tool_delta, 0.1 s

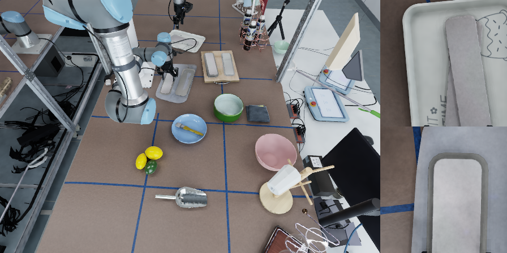R -146 984 1063, 0 100 0, 98 0 -19, 70. L -81 891 1564, 0 100 0, -47 0 -88, 68. Camera 1007, 0 83 56, 100 0 0

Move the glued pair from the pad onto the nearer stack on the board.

R500501506500500500510 L500500500500500500499
